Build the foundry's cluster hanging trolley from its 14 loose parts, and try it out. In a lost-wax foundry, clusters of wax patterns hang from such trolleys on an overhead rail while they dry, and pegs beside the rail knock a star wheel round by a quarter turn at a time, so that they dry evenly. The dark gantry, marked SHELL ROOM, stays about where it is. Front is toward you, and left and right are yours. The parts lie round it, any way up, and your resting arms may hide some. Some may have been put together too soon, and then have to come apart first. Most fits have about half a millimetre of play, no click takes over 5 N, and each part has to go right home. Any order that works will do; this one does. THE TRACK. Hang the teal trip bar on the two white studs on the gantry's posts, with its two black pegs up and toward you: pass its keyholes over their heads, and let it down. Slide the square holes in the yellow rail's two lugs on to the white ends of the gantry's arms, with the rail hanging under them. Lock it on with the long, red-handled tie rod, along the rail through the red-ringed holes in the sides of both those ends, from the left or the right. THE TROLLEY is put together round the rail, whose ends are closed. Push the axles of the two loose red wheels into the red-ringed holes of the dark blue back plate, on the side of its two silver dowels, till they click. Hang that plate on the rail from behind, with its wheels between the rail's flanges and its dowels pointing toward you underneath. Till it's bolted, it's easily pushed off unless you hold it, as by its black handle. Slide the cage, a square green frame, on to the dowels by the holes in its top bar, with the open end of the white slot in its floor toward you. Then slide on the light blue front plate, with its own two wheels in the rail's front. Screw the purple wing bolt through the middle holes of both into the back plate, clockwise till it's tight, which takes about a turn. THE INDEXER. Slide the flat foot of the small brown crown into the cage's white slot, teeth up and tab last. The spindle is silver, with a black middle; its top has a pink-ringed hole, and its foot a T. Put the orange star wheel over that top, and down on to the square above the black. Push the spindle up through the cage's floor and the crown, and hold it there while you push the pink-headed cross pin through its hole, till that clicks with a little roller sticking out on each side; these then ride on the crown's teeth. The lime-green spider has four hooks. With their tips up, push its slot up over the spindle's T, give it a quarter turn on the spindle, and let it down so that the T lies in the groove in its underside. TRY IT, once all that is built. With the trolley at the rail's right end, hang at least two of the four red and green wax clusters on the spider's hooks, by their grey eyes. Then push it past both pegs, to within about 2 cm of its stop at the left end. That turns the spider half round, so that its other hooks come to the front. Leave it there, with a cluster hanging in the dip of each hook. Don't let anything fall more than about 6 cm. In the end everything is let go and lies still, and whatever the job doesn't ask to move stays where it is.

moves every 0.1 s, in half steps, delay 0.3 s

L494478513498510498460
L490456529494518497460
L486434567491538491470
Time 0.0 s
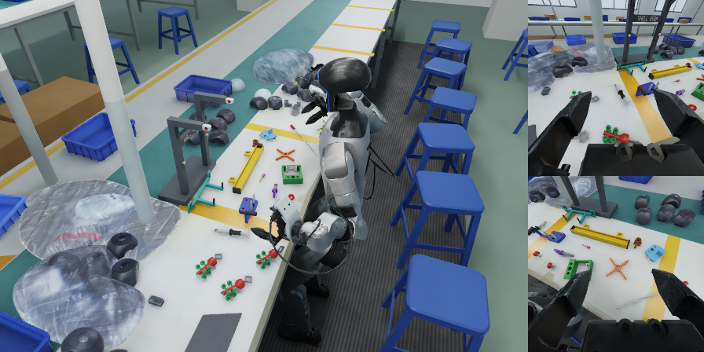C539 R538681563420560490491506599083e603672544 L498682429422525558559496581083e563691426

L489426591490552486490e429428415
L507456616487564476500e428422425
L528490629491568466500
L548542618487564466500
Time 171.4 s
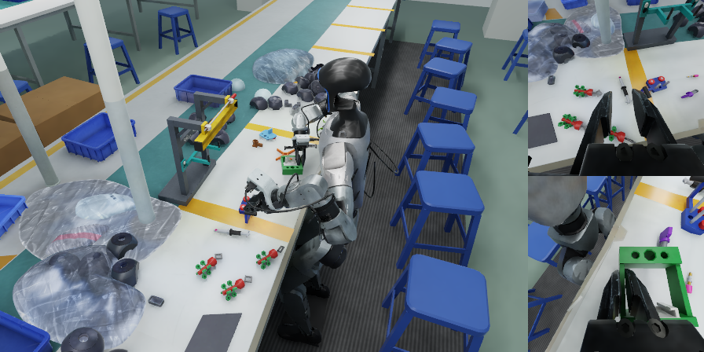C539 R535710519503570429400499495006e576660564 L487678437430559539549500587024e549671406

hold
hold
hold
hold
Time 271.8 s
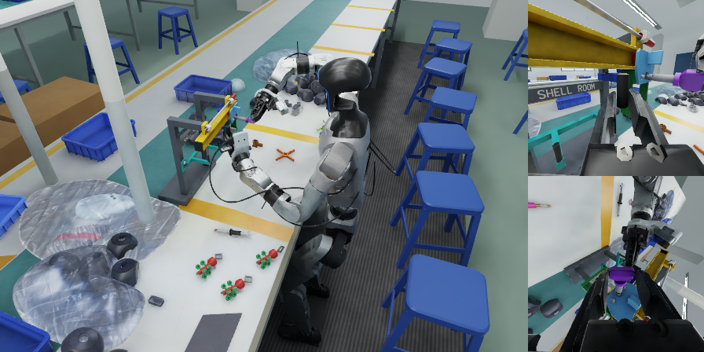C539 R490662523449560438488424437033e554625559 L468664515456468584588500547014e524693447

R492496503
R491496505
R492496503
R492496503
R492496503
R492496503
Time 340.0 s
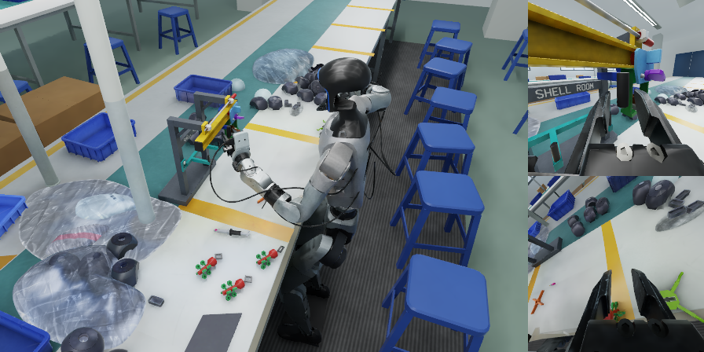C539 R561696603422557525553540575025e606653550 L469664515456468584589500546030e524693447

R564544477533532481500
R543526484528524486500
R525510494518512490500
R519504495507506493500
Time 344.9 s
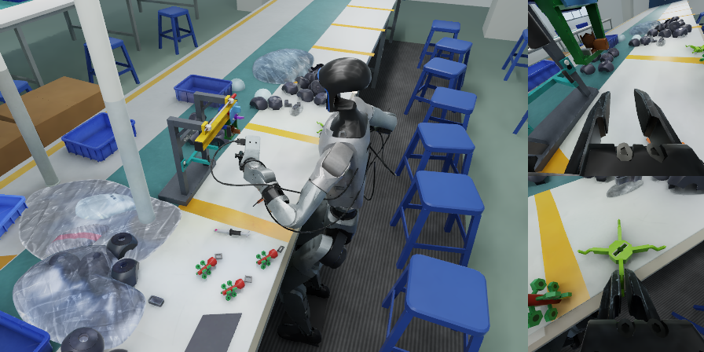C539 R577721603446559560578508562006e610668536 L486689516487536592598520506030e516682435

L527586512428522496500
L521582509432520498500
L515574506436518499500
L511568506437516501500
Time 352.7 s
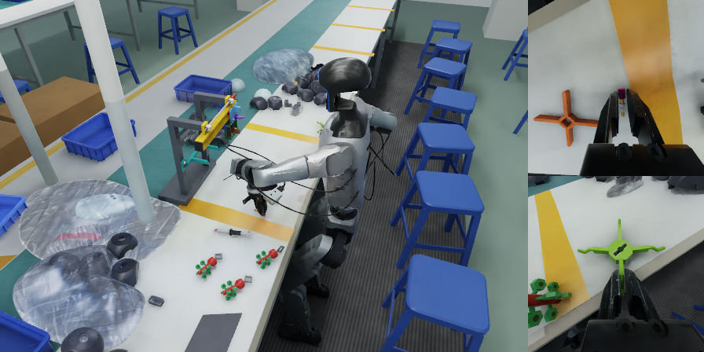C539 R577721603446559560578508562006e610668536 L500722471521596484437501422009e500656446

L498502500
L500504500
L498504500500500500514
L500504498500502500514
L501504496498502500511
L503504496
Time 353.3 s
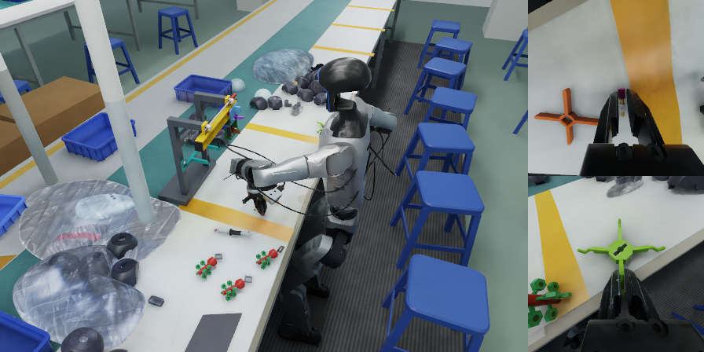C539 R577721603446559560578508562006e610668536 L500722471521597485438502422010e500656446

L503504496
L503504496
L503504496
L501502496
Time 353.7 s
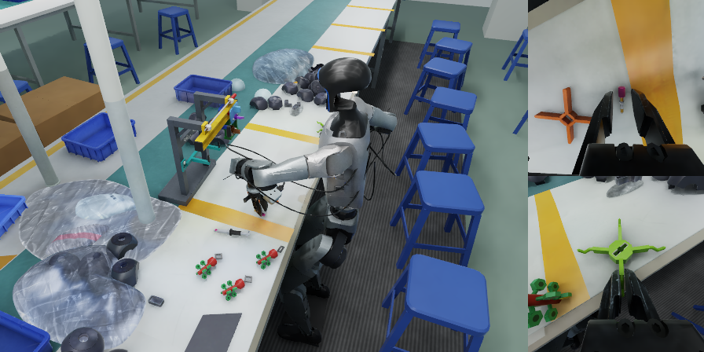C539 R577721603446559560578508562006e610668536 L500722471521597485437502422022e500656446

hold
hold
hold
hold
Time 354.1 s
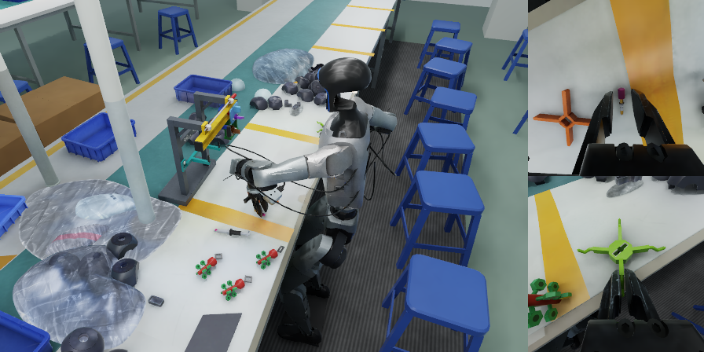C539 R577721603446559560578508562006e610668536 L500722471521596484437501422022e500656446

L500480502502498500500
L500458502
L506454513512476500500
L511464524520456499500
L506476529527438498500
L497480536533434499500
L487484534536430499500
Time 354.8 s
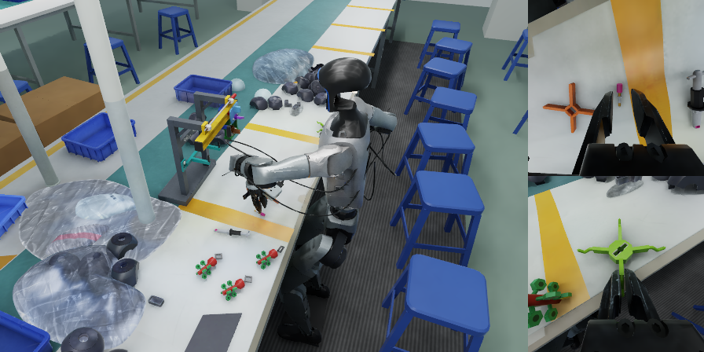C539 R577721603446559560578508562006e610668536 L499717471521597489443503418022e501652443

L481482532540430502500
L474480527540428502500
L468478524540428502500
L463480519540426500500
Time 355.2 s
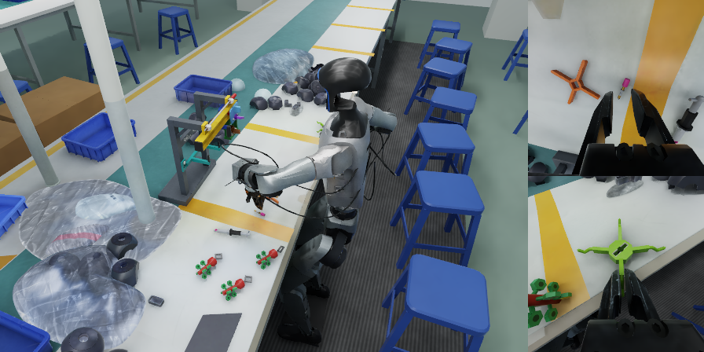C539 R577721603446559560578508562006e610668536 L499715474521597513479517404022e504651432

L460480514542426500500e542510449
L455482506540426500500e543510454
L451478505540426500500
L445476500538426499500
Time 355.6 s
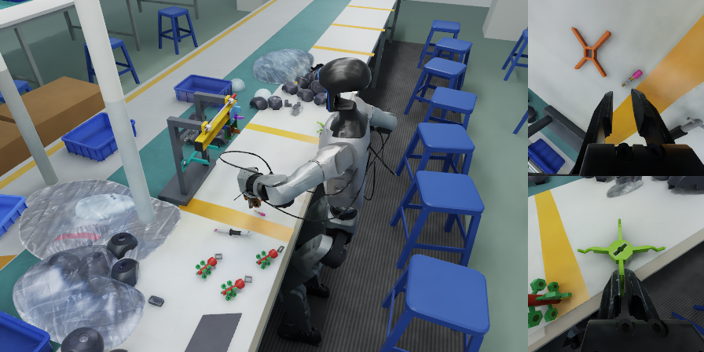C539 R577721603446559560578508562006e610668536 L494713475509591540521537410022e511651422

L449482493539424496500
L452488485537424493500
L452490481536422491500
L453494477532422486500
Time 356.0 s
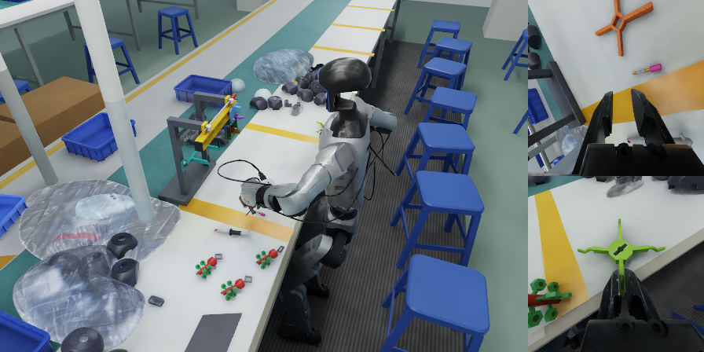C539 R577721603446559560578508562006e610668536 L486712474486579559560555442022e518652415

L455496473531422484500
L458500468527424480500
L461504464525424477500
L463506462524424473500
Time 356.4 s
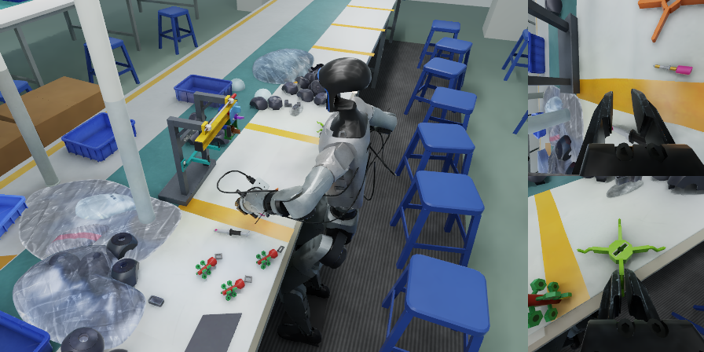C539 R577721603446559560578508562006e610668536 L479712470463570562581556485022e521652413

L467510461521424469500
L473510462517428464500
L477514460514430460500e498512502
L479510461510436459500e495512503
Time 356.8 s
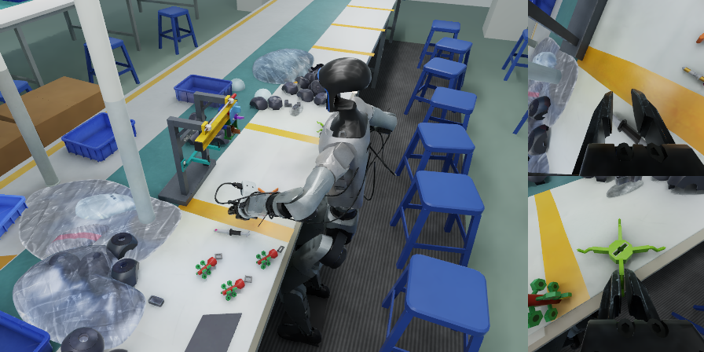C539 R577721603446559560578508562006e610668536 L473713465449568553586545525022e522652412

L481506465508442459500
L483500465502450460500
L490504468500456458500
L496502469496464459500
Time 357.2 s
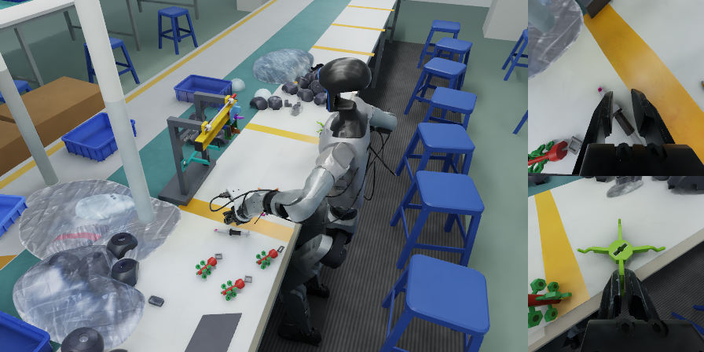C539 R577721603446559560578508562006e610668536 L470717458450579536575519563022e520654413

L500502472494470459500
L501498476493478465500
L501498480492482469500
L502498484495488481500
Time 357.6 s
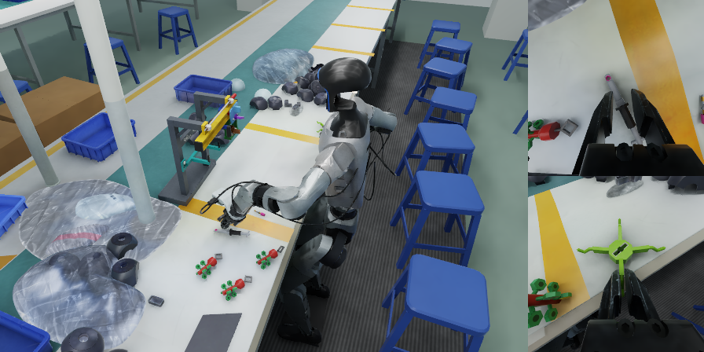C539 R577721603446559560578508562006e610668536 L469718454462589526564505577022e516655416

L504500488497494490500
L503500492
L501498496
L499496496
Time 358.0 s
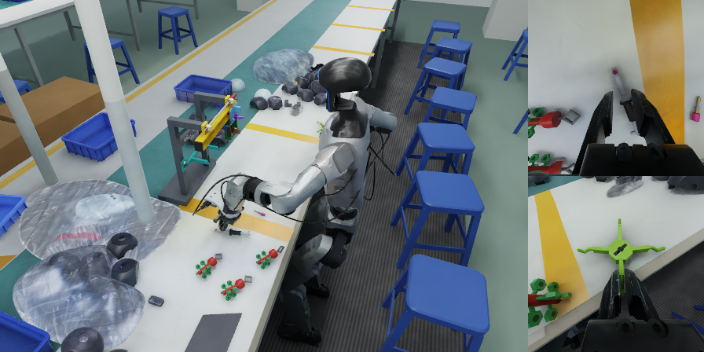C539 R577721603446559560578508562006e610668536 L468718452474595519557499582022e512654420

L499496496
L498496498
L498496500
hold
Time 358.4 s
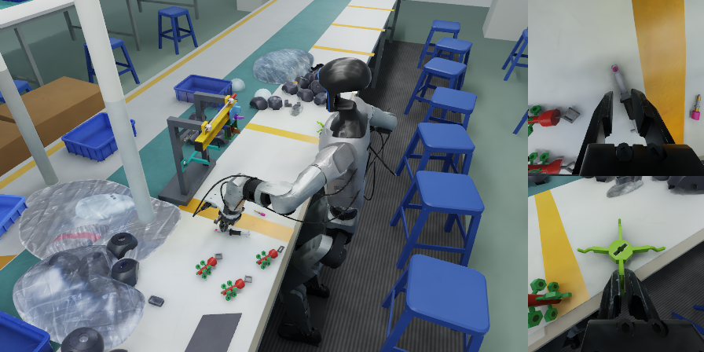C539 R577721603446559560578508562006e610668536 L469718451475595519557499582022e512654420

hold
hold
hold
hold
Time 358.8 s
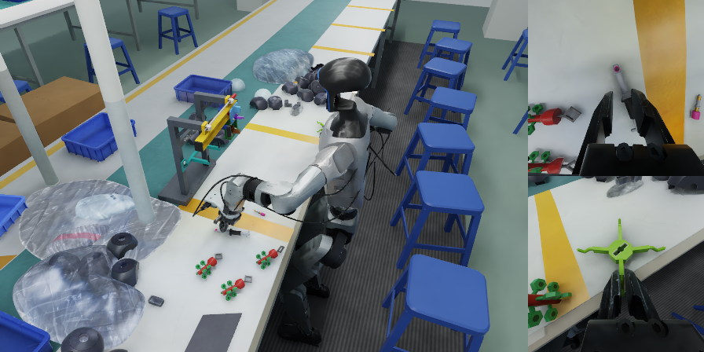C539 R577721603446559560578508562006e610668536 L469717451474595519556499583022e512654420

L495504503495492493500
L491506505490486486500
L489510506485480480500
L490512501483476475500
L494522497487482480500
L497528492490488488500
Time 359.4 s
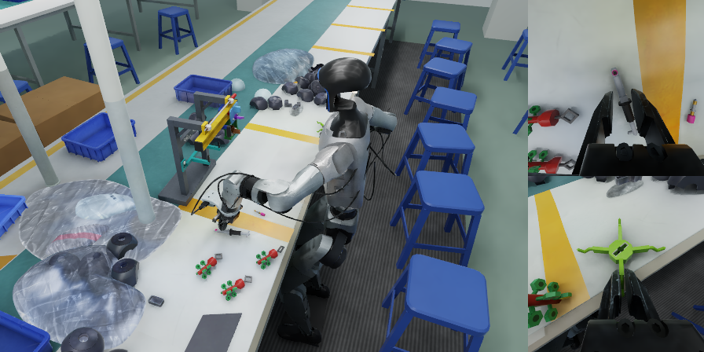C539 R577721603446559560578508562006e610668536 L467718453479597514551499586022e509655425

L497528492493496495500
L495522495
L497514495
L497506495
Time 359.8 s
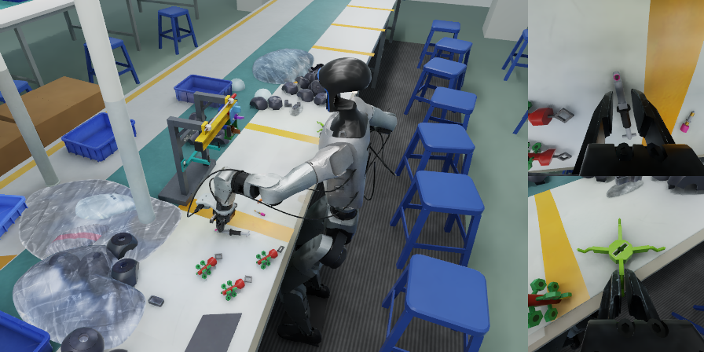C539 R577721603446559560578508562006e610668536 L466722454487599508544499590022e505657432

L498504498498502502478
L498504498498502502478
L500504498498502502488
L499504496498500500488
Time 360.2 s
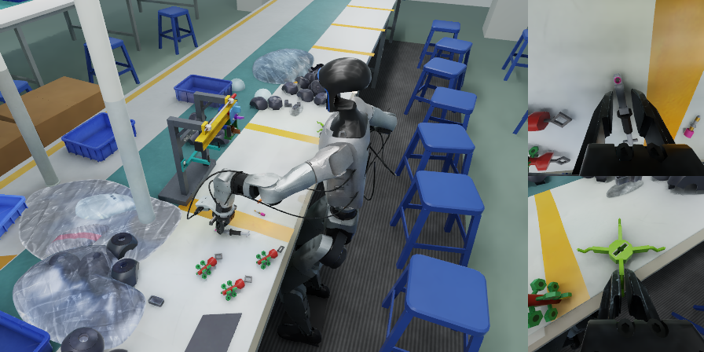C539 R577721603446559560578508562006e610668536 L466723453487599507543499590013e504658433

L500504498498500500488
L501504496
hold
L502502498
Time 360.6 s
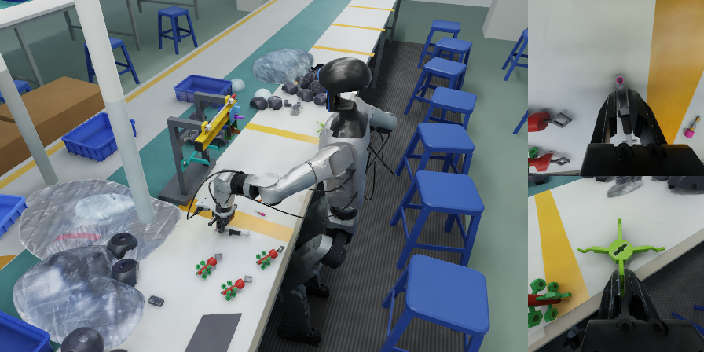C539 R577721603446559560578508562006e610668536 L466723453487599508543499590013e504658433

hold
L502502498
hold
L502504498
hold
L506490501
L512480504500502500490
L520456513509504509490
L521434525519504519490
L508424540530510541490
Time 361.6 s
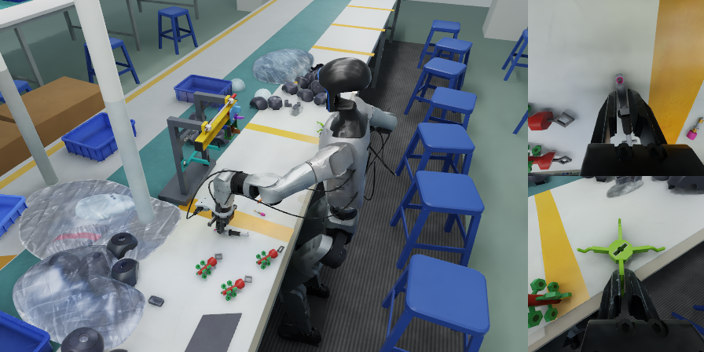C539 R577721603446559560578508562006e610668536 L466723452486599505543501590013e505657432

L494422556540518558490
L486414567545526569490e571500429
L480400580546532573490e564498447
L478382586545536577490
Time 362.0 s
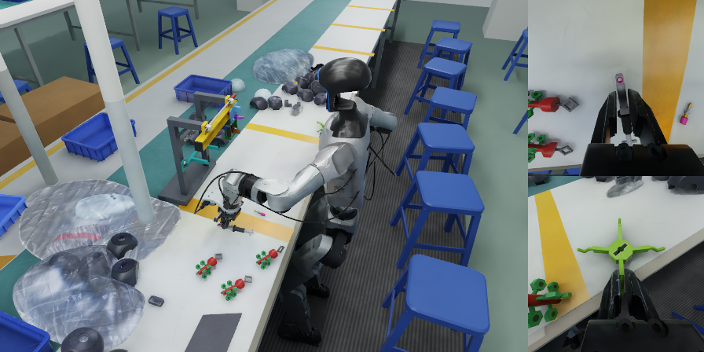C539 R577721603446559560578508562006e610668536 L469714452470594515546500589013e513655420

L478366584545538579490
L502372587544544575490
L516372585542546573490
L535378582538550570490
